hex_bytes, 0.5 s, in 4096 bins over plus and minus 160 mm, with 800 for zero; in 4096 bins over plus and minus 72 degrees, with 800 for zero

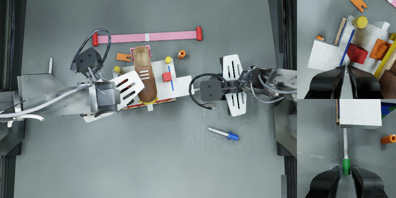R 181 675 83, -37 93 7, -16 -14 98, 15. L -61 601 41, 16 98 9, 84 -19 51, 0. Camera 714, -1 100 7, 100 1 0

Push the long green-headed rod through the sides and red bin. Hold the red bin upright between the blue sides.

8777D28327348E07B8D7180A8007FB804802800FFF
